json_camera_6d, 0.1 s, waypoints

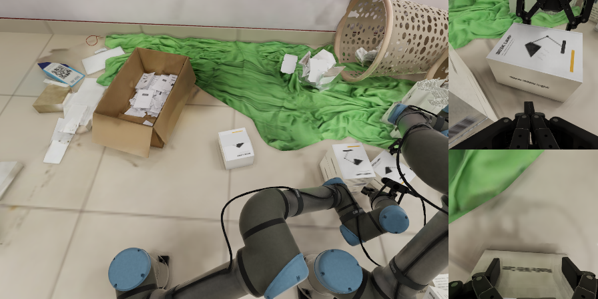R 753 65 1138, -15 64 75, 69 61 -38, 88. L 612 170 1061, 37 -14 92, 85 45 -27, 0. Camera 1048, 0 -53 -85
{"right": {"position": [0.753, 0.065, 1.138], "rotation": [0.704, -0.463, 0.538, 0.693, 0.613, -0.380], "gripper": 0.088}, "left": {"position": [0.612, 0.170, 1.061], "rotation": [0.371, -0.884, -0.284, 0.852, 0.446, -0.274], "gripper": 0.000}}

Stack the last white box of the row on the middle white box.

{"right": {"position": [0.746, 0.068, 1.135], "rotation": [0.713, -0.460, 0.529, 0.684, 0.622, -0.382], "gripper": 0.087}, "left": {"position": [0.614, 0.170, 1.063], "rotation": [0.371, -0.884, -0.285, 0.852, 0.446, -0.273], "gripper": 0.000}}
